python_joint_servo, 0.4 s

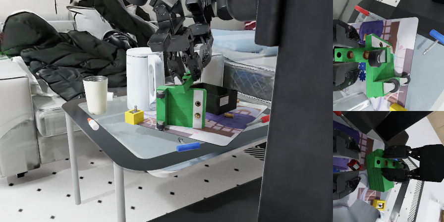R joints -50 -43 68 -92 -14 4 82, 324 -76 181, -49 50 -71, 80 59 -14, 26. L joints -62 42 -88 -123 -75 -54 -44, 257 -1 159, 9 -39 -92, 83 53 -14, 30. Camera -527 573 387, 80 -50 -33, -53 -85 0
right.servo_j([-0.878, -0.756, 1.188, -1.598, -0.244, 0.075, 1.435])
right.gripper.move(0.026)
left.servo_j([-1.078, 0.727, -1.529, -2.154, -1.303, -0.935, -0.770])
left.gripper.move(0.030)

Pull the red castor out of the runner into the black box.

right.servo_j([-0.871, -0.780, 1.231, -1.529, -0.160, -0.035, 1.460])
right.gripper.move(0.000)
left.servo_j([-1.055, 0.739, -1.540, -2.193, -1.295, -0.916, -0.810])
left.gripper.move(0.000)
